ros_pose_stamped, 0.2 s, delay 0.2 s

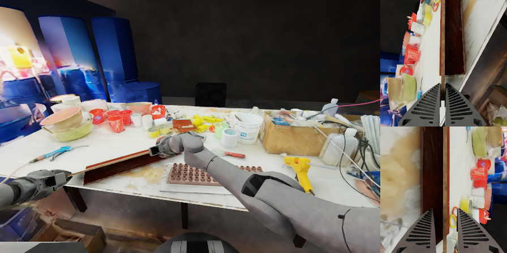R 474 199 84, 68 45 -58, 51 27 81, 52. L 279 578 84, 84 9 -54, -51 -26 -82, 9. Base. Camera -240 23 592, 89 0 -46, -1 -100 -1
right_pose: {position: {x: 0.4741, y: 0.1991, z: 0.0843}, orientation: {x: 0.442, y: 0.771, z: 0.410, w: 0.207}}
right_gripper: {position: 0.0517}
left_pose: {position: {x: 0.2792, y: 0.5784, z: 0.0840}, orientation: {x: -0.709, y: 0.519, z: -0.355, w: 0.321}}
left_gripper: {position: 0.0090}
base: {forward: 0.0000, left: 0.0000, turn_left: 0.000}

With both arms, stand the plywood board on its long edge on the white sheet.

right_pose: {position: {x: 0.4754, y: 0.2016, z: 0.0859}, orientation: {x: 0.442, y: 0.769, z: 0.413, w: 0.209}}
right_gripper: {position: 0.0000}
left_pose: {position: {x: 0.2793, y: 0.5754, z: 0.0841}, orientation: {x: -0.710, y: 0.518, z: -0.357, w: 0.318}}
left_gripper: {position: 0.0000}
